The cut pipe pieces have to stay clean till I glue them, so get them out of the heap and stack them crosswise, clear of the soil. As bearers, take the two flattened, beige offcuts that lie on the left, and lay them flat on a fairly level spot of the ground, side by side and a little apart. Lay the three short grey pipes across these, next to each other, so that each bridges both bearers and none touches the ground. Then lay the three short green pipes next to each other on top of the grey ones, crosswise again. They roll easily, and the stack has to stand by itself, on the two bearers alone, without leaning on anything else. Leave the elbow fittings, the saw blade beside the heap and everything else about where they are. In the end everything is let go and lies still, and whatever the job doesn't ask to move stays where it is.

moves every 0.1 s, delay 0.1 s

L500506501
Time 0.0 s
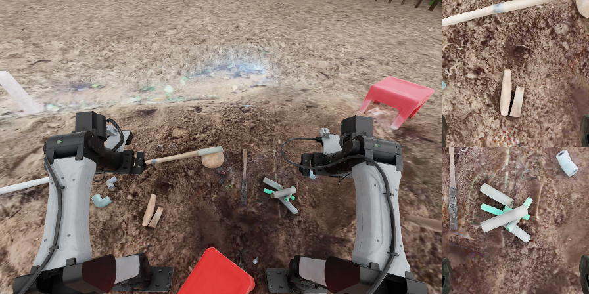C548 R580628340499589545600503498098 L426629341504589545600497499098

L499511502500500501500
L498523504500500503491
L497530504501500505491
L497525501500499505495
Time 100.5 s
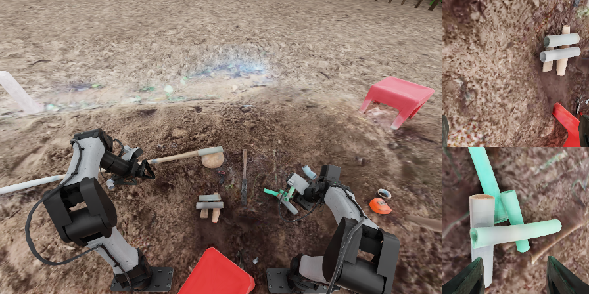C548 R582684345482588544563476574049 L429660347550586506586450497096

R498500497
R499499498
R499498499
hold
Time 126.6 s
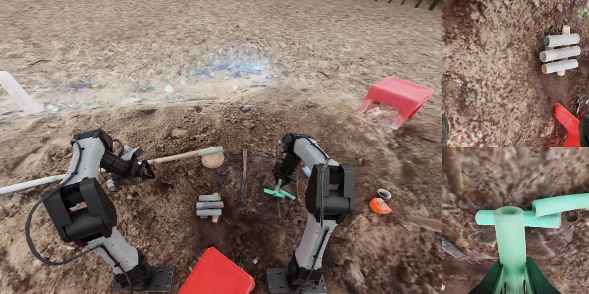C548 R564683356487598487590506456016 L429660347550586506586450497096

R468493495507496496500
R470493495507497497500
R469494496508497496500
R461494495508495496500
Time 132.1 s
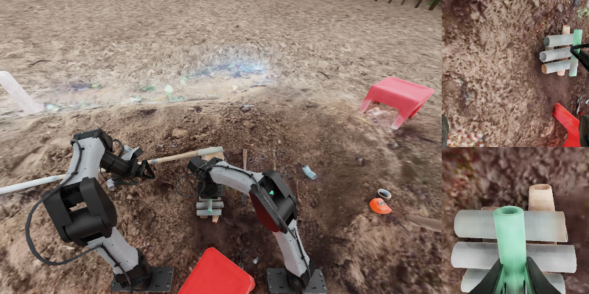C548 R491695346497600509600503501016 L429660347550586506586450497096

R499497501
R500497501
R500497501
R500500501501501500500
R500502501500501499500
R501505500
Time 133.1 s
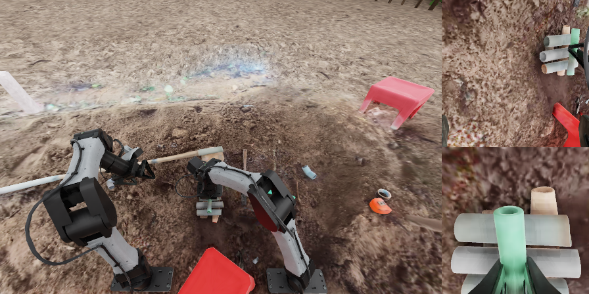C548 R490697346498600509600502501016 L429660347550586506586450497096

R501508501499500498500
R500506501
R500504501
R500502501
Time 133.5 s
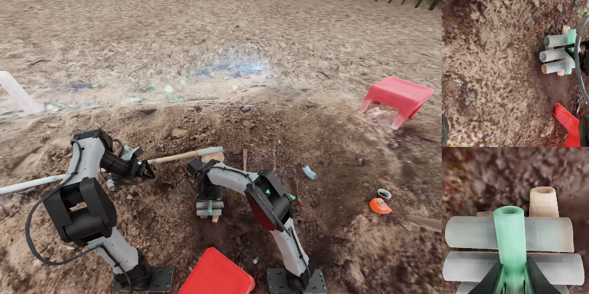C548 R491699346500600508600500501016 L429660347550586506586450497096

hold
hold
hold
hold
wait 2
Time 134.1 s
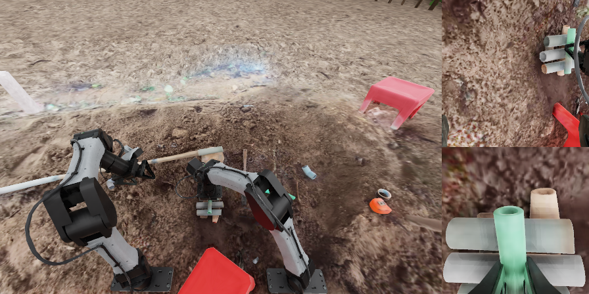C548 R491699347500600508600500501016 L429660347550586506586450497096

hold
hold
hold
hold
R500500500500500500514
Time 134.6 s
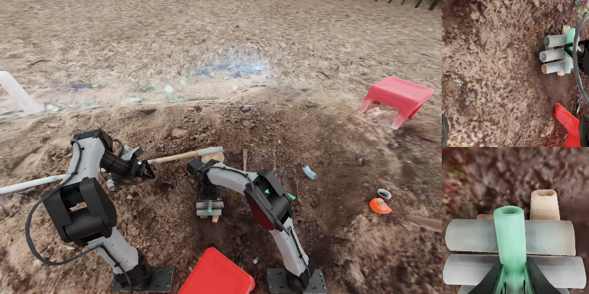C548 R491699347500600508600500501016 L429660347550586506586450497096

R500500500500500500507
hold
hold
hold
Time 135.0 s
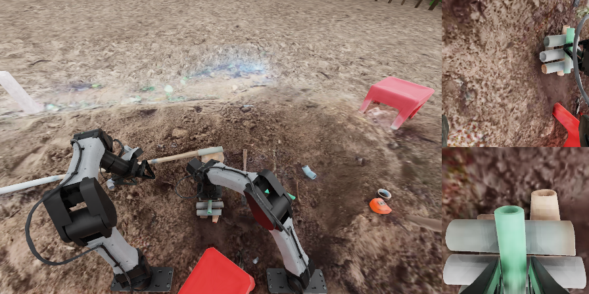C548 R491699347500600508600500501023 L429660347550586506586450497096

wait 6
R499495501501500501500
R498489502502500502500
R496473504505500505500
R494457506508499508500
R505445508506491506500
R517439508503484504500
R528452510502479502504
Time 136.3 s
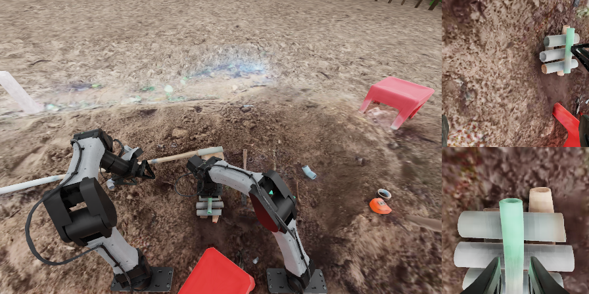C548 R491692347499600510600501504023 L429660347550586506586450497096

R537469512501477501500
R533480508500480501500
R537489501498478499500
R541494498497477498500
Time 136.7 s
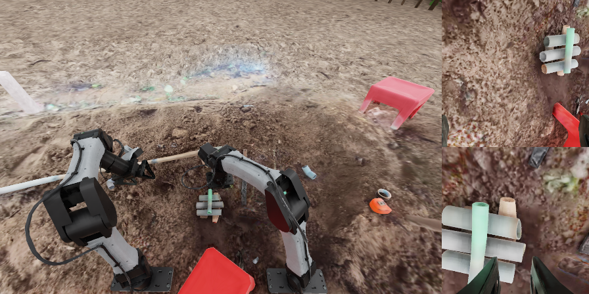C548 R501683352498599511598499522026 L429660347550586506586450497096

R537494497497479498500
R538493498498479498506
R540493498498477498506
R536494498498479499500
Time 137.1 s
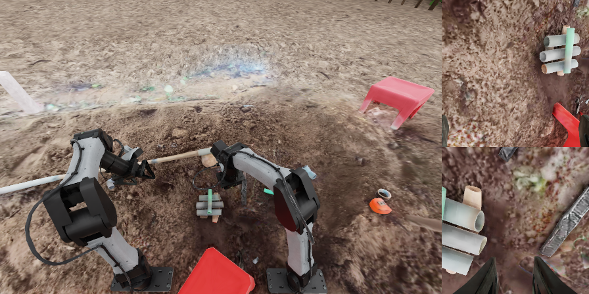C548 R515683353502600508591495542032 L429660347550586506586450497096

R539495499499479499500
R541495498499477498500
R536495498500479498500
R536494500501478498505
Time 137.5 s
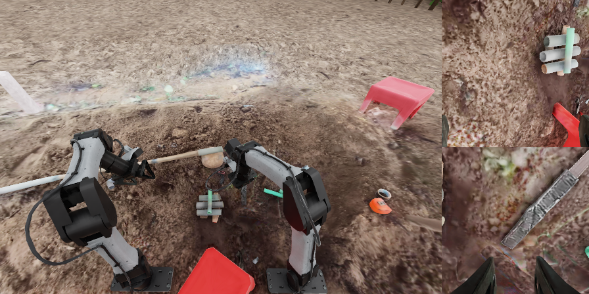C548 R527683355504600506582494558032 L429660347550586506586450497096

R539495500501477498505
R536496501501480498500
R539496502502479497500
R541497502502477497500
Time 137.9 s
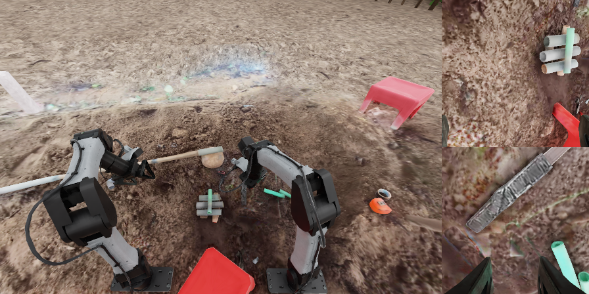C548 R537683356505600506571492570036 L429660347550586506586450497096

R537496500502479497500
R539498500503478497505
R537500500503477497505
R535501498502479497500
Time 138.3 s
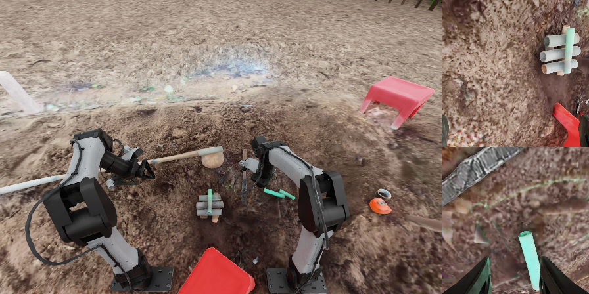C548 R549683359507599509557489581040 L429660347550586506586450497096

R531504497500483497500
R524506496499488499500
R520507496499491500500
R517508495498494500500
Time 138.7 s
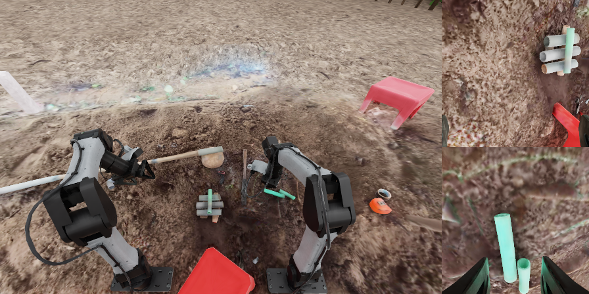C548 R559685360509599510544487589041 L429660347550586506586450497096

R513508494498495500500
R511509494498496501500
R509511493497497501500
R508513493497498501500
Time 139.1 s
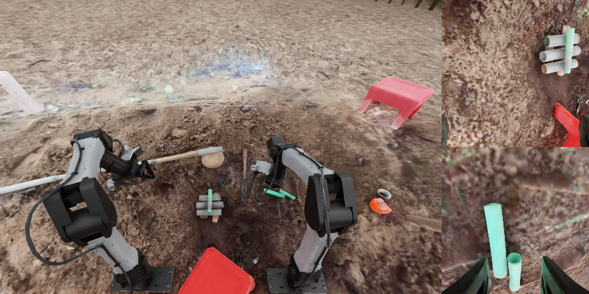C548 R562686360510599510541487590041 L429660347550586506586450497096

R507515493496499501500
R507516492496499501500
R505513492497499501500
R504510492497499501500
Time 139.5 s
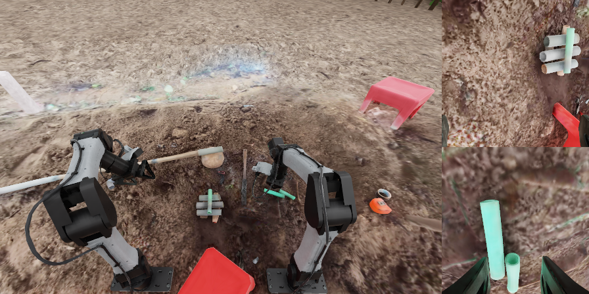C548 R563688360510599509540488591041 L429660347550586506586450497096

R503508493
R503508493
R503507493
R503507493
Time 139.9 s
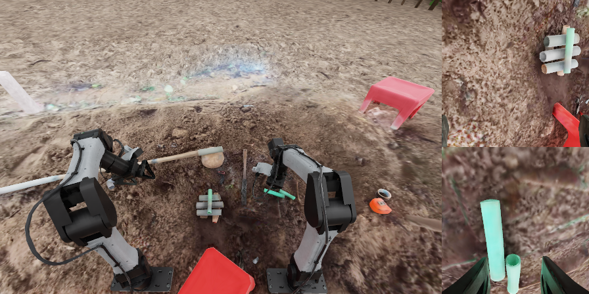C548 R563688360510599508540489591041 L429660347550586506586450497096

R503507493
R503507493
R503507493
R503507493
R502505495
R500503497
hold
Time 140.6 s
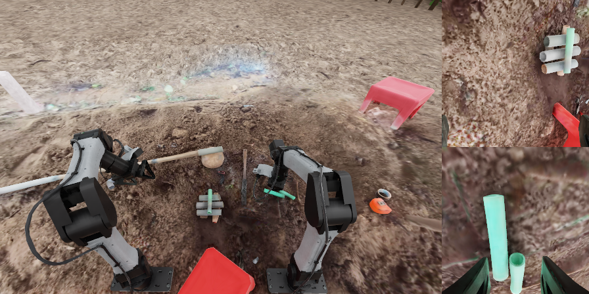C548 R565690359510599506540490591041 L429660347550586506586450497096

hold
R498503499
R496505499499500502500
R494512497497500502500
R493517496495500502500
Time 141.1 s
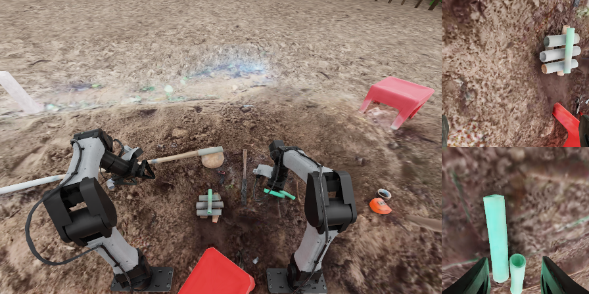C548 R565691359510599506539490591041 L429660347550586506586450497096

R493516495495501502500
R494514495495501501500
R495512496496501502500
R495511497496501502500
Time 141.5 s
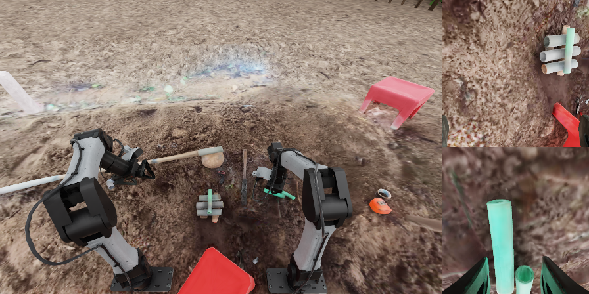C548 R565696357511599500539496592041 L429660347550586506586450497096

R495510497496501501500
R495509497497501501500
R495508498497501502500
R495507498497501502500
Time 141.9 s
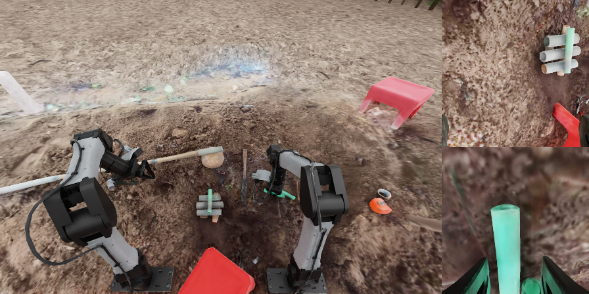C548 R565699356511599496539499592041 L429660347550586506586450497096

R495506499
R495502500
R494500501
R494499501
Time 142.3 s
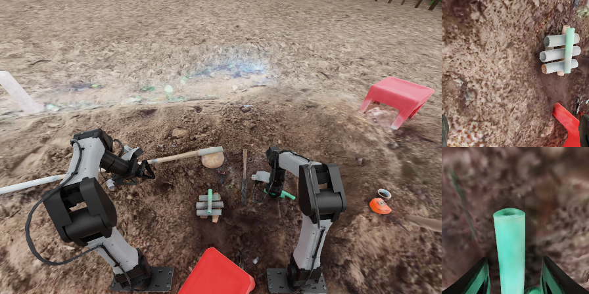C548 R565701356511599494539501592041 L429660347550586506586450497096

R495499501
R495499501
R494499501
R494499501
R494499501
R495499501
R494499501
R495499501
R495499501
R496499501
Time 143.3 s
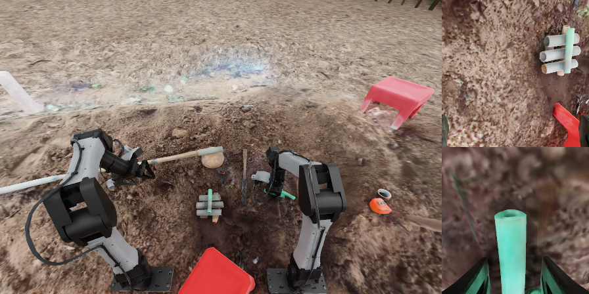C548 R565701356510599494540501592041 L429660347550586506586450497096

R496499501
R496499501
R497499501
R497499501
R497499501
R497499501
R497499501
R498499502
R499499502
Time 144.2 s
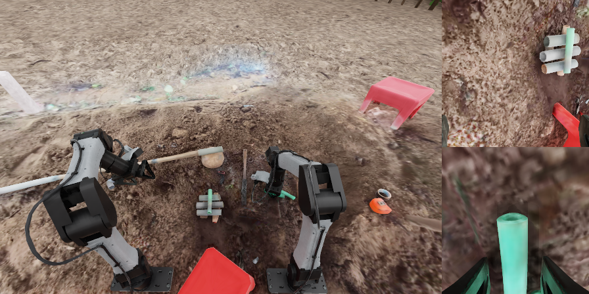C548 R564701356509599494540502592041 L429660347550586506586450497096

R499499502
R500498502
R500498502
R500498503501500500494
R500498503501500500494
R500498503501500500488
R500498503501500500488
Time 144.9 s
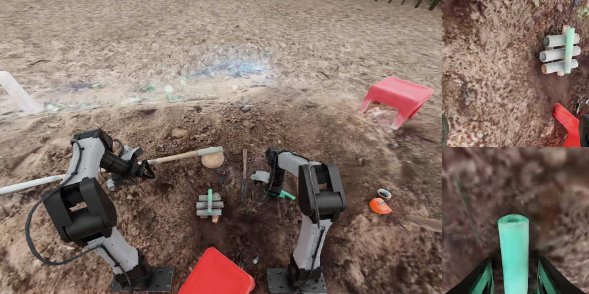C548 R564701356509599494540502591033 L429660347550586506586450497096

R500498502501500500488
R500498502501500500488
R500498502501500500488
R500498502501500500491
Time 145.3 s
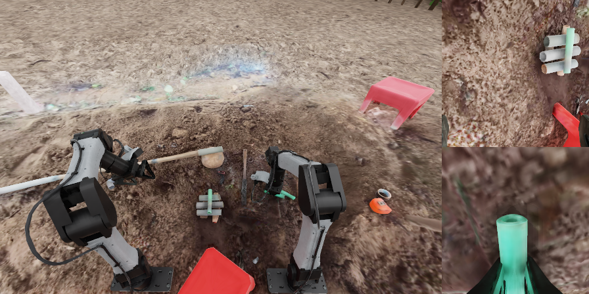C548 R564701356509599494540502591017 L429660347550586506586450497096

R500498502501500500491
R500498501501500500494
R500498501501500500494
R500493503502500500504
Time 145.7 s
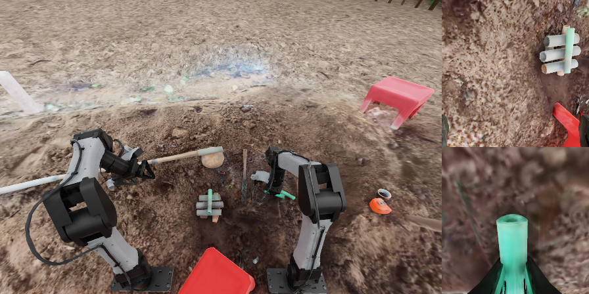C548 R564701356509599494540502591016 L429660347550586506586450497096

R499487505504500500500
R499471509510500500500
R498455514515501501500
R486445511513509501500
R475445505507517502500
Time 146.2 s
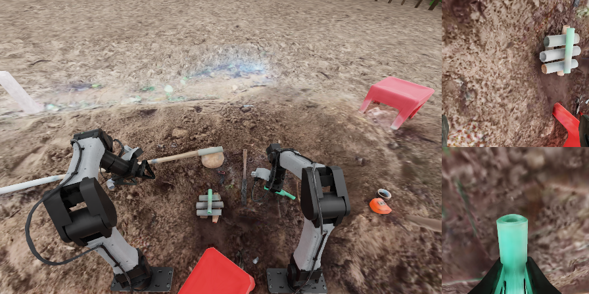C548 R563694358509600501541496591016 L429660347550586506586450497096

R463463501504521503500
R460478499504524503500
R463487497503523503500
R463491496502523503500
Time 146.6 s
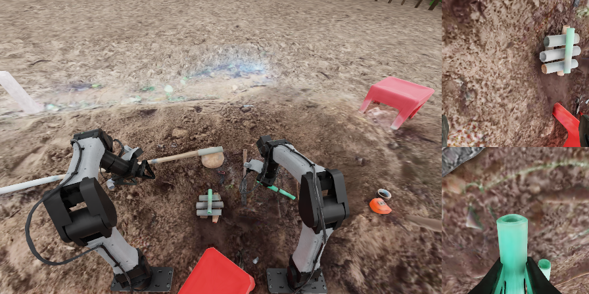C548 R551684357507600502555494583017 L429660347550586506586450497096

R462494497501524504500
R464497496500522503500
R463500495499523503500
R461501495499523503500
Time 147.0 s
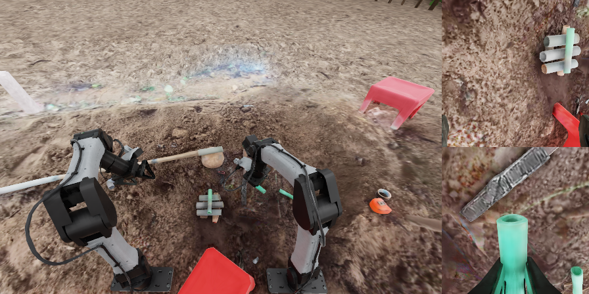C548 R536682355504600502572496569017 L429660347550586506586450497096

R464501496499522503500
R463501495500522503500
R462501495500523503500
R464501495500522503500
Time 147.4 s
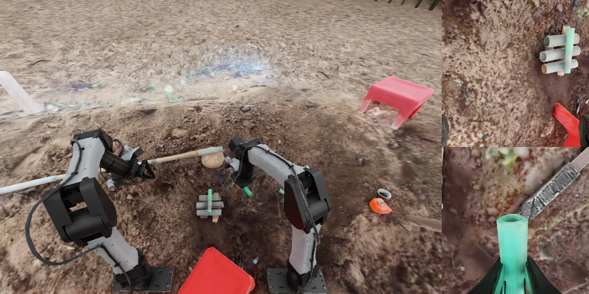C548 R523682353501600501584498554017 L429660347550586506586450497096

R462501495499523503500
R462501495499523503500
R464501496500522503500
R463501495500522503500
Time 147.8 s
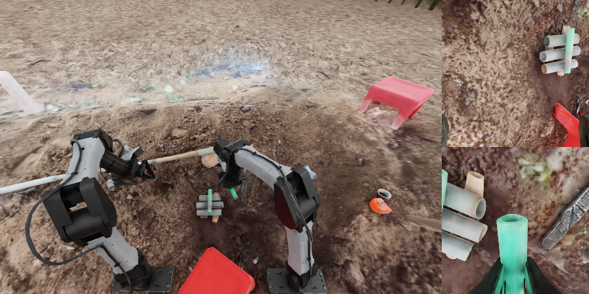C548 R511682351498600501592501540017 L429660347550586506586450497096

R462501496500523503500
R464502496500521502500
R464506495500522502500
R465510496500522502500
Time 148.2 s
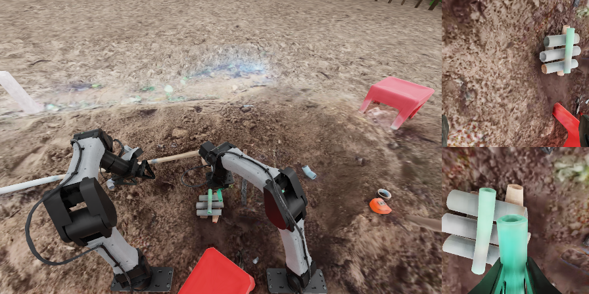C548 R497683349495600502598505520017 L429660347550586506586450497096

R468511496500521502500
R474515498500516501500
R480516500500511500500
R486516502500507499500
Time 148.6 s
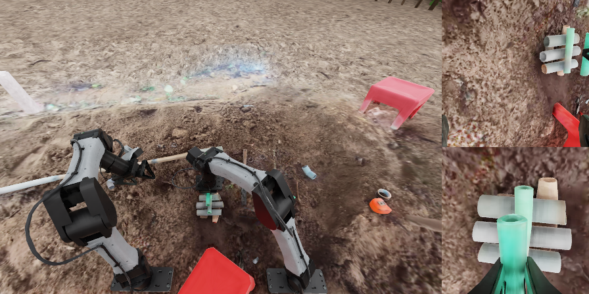C548 R487687346495600501600505504017 L429660347550586506586450497096

R489514502500504498500
R490511503
R492509503
R495506503
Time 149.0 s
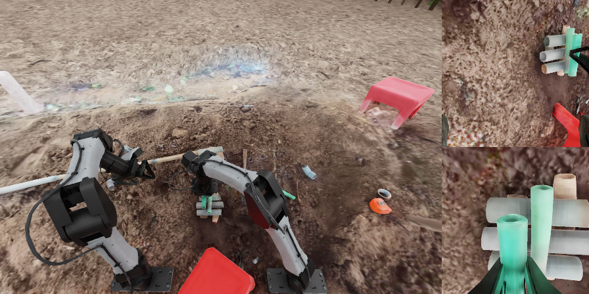C548 R484691345496600500600504501017 L429660347550586506586450497096

R496507504
R496508504501501499500
R496510503
R497510503
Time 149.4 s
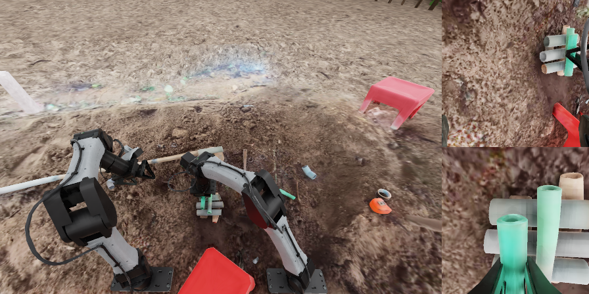C548 R483693345497600499600503500017 L429660347550586506586450497096

R498507503
R498504503
R499503503
R499504503
R499504503
R499503503
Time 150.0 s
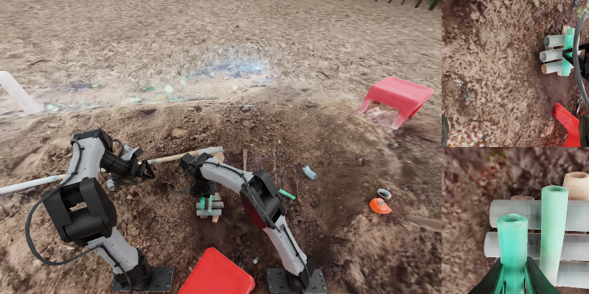C548 R483694345497600499600503500017 L429660347550586506586450497096

R500504503
R500504503
R500504503
R500503503
R500503503
R500503502
R500503502
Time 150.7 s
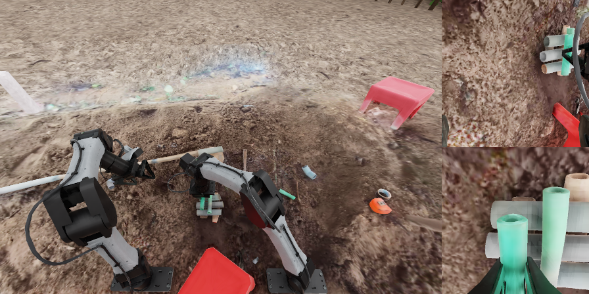C548 R483694345496600499600504500017 L429660347550586506586450497096

R500503502
R500502502
R501501501
hold
hold
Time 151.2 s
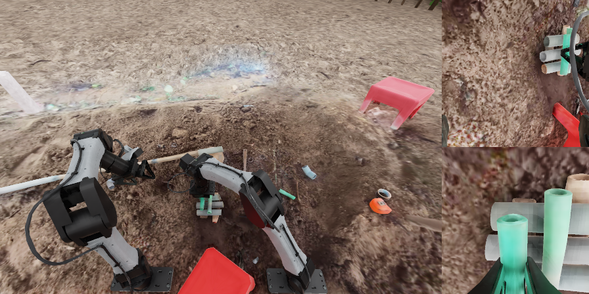C548 R482695345497600500600503500017 L429660347550586506586450497096

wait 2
R502502501500500499500
R502505500
R503508500499500498500
R504511499498500497500
R505513498497500496500
R504511498498500497500
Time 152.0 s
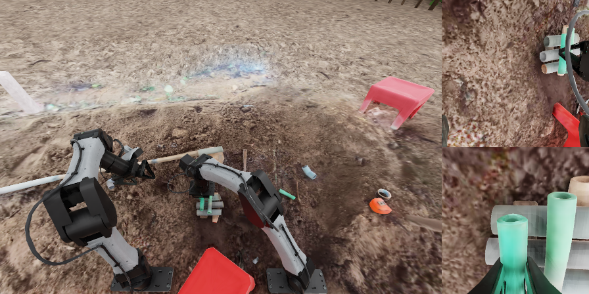C548 R482697345497600499600503500017 L429660347550586506586450497096

R504508498498500497500
R504506499
R503505499
R503503499
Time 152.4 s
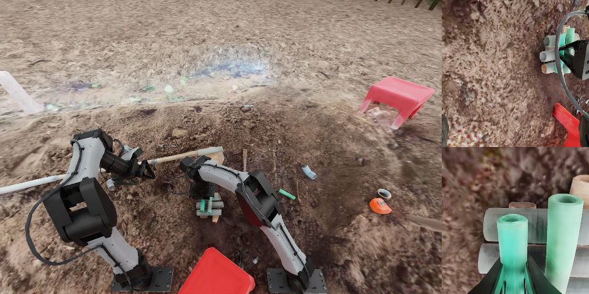C548 R483700345499600497600501500017 L429660347550586506586450497096

R503502499
R503501500
R503501499
R503501499
R503501499
R503501499
R503501499
R503501499
R503501499
R502501499
R502501499
R502501499
R502501499
R502501499
R502501499
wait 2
R501501500500500499514
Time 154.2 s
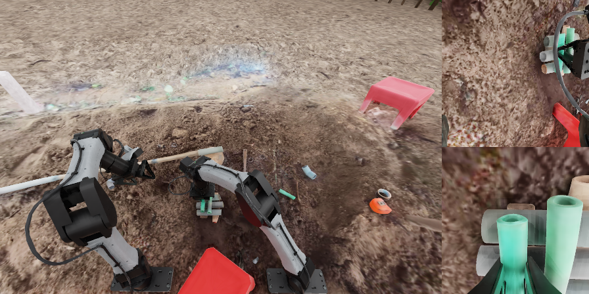C548 R483700345500600497600500500017 L429660347550586506586450497096

R501501500500499499507
hold
hold
hold
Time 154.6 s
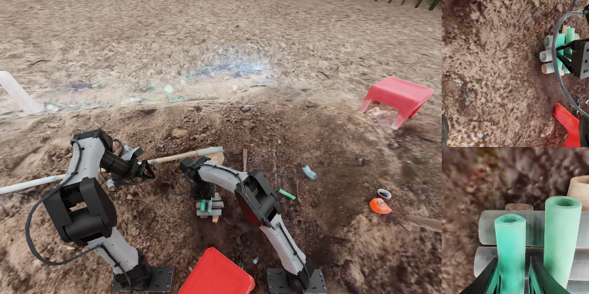C548 R483700345501600497600499500024 L429660347550586506586450497096

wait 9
R498494501501500502500
R497489502502500503500
R495474504504500505500
R494459505507500508500
R506445507508493507500
R519435508508486505500
R533448508508482502500
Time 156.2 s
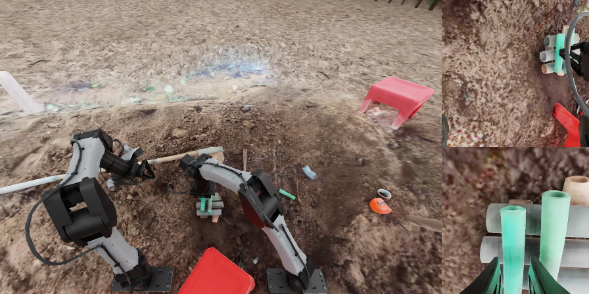C548 R484693345498600500600502504024 L429660347550586506586450497096

R542466511508481501500
R548482508506483499500
R548491507505482498505
R548492505505482498505
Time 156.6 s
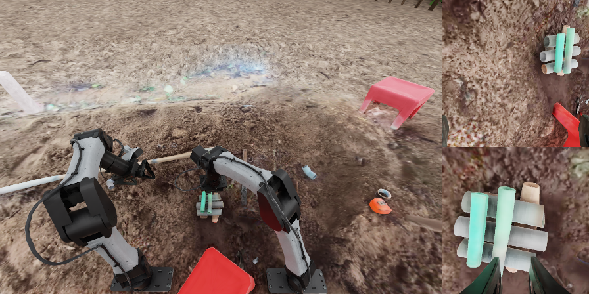C548 R496684347498600505598501522024 L429660347550586506586450497096

R545491504505482499500
R546490504506482499500
R547491504506481499500
R546492503506482499500
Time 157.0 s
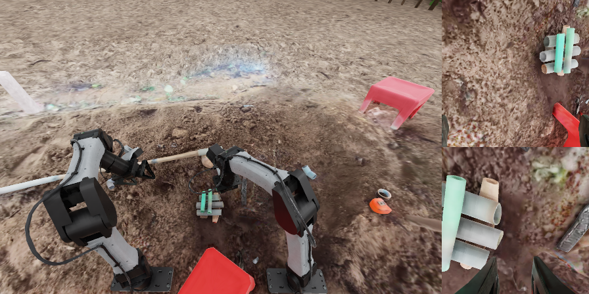C548 R510684349499600508593498538028 L429660347550586506586450497096

R546493503506481499500
R546494503506481499500
R545494502505481499500
R545494501506481500506
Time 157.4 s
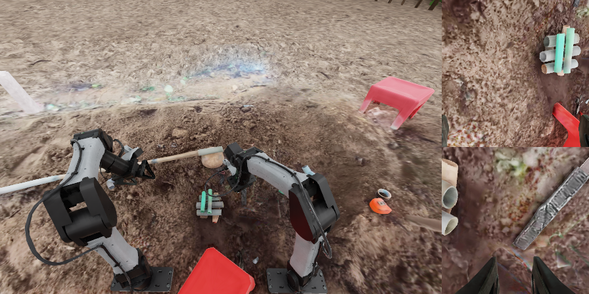C548 R524683351498599512585495553028 L429660347550586506586450497096

R545495501506481500506
R543495499505481500500
R542496499505480501500
R541497499505480502500
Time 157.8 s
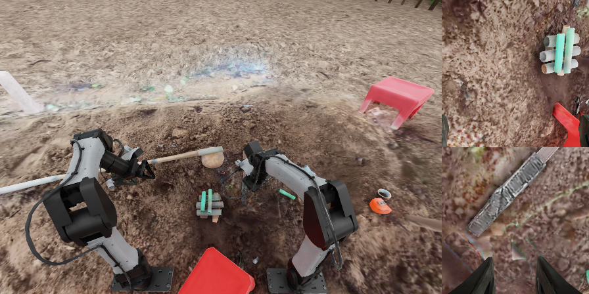C548 R541682354499598518574489566033 L429660347550586506586450497096

R538497498505480502500
R537497498505479503500
R536497498505479503500
R535497498505479504500
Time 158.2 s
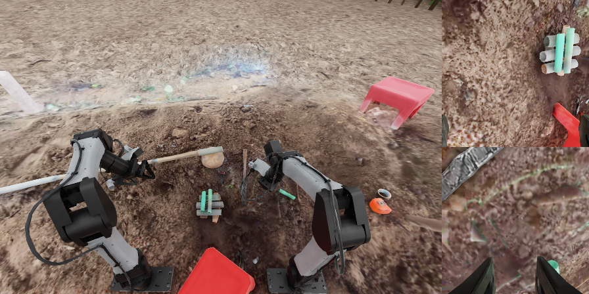C548 R554682356497598520564487576033 L429660347550586506586450497096

R534499497506479504506
R533501497506479505506
R529502497506480505500
R517501497505483505500
